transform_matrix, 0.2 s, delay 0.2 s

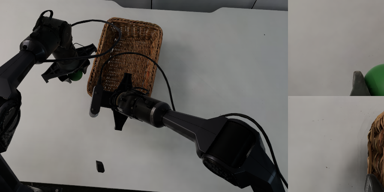R 309 113 81, 35 27 -90, 94 -10 33, 12. L 360 242 146, -2 1 -100, 66 -75 -2, 43. Camera 8 10 930, 35 3 -93, 8 -100 0
right matrix: 0.004 0.939 0.345 0.309 0.958 -0.103 0.269 0.113 0.288 0.330 -0.899 0.081; gripper: 0.012
left matrix: 0.749 0.663 -0.017 0.360 0.663 -0.748 0.012 0.242 -0.005 -0.021 -1.000 0.146; gripper: 0.043

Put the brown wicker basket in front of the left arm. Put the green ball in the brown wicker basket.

right matrix: -0.223 0.939 0.263 0.270 0.928 0.122 0.352 0.172 0.299 0.323 -0.898 0.078; gripper: 0.000
left matrix: 0.748 0.663 -0.025 0.362 0.663 -0.748 0.013 0.266 -0.010 -0.026 -1.000 0.140; gripper: 0.000
